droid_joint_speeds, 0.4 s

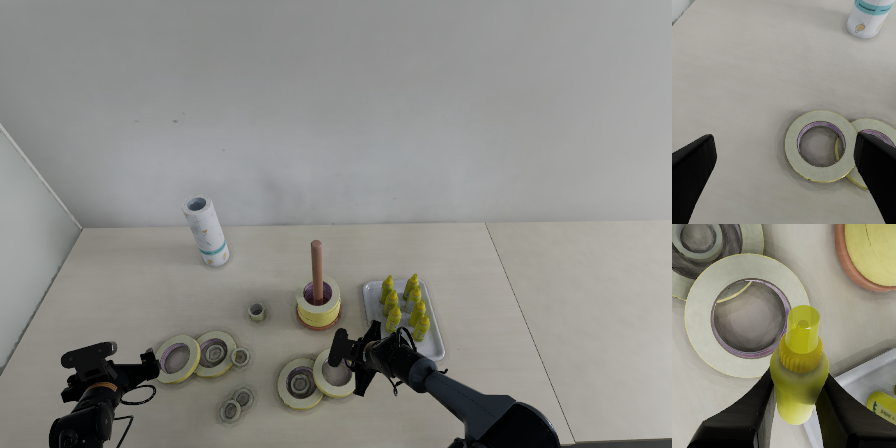R joints 35 79 -37 0 28 -39, 240 -138 92, 34 21 -91, 91 -32 27, 27. L joints 17 37 -27 2 37 -1, 204 365 198, 71 26 -66, 31 -95 -4, 99. Camera -92 -54 963, 66 -4 -75, -4 -100 2

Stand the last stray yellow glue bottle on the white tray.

[-0.47, -0.32, 0.72, -0.04, -1.16, 0.71, 1.00, 0.00, 0.00, 0.00, 0.00, 0.00, 0.00, 0.00]
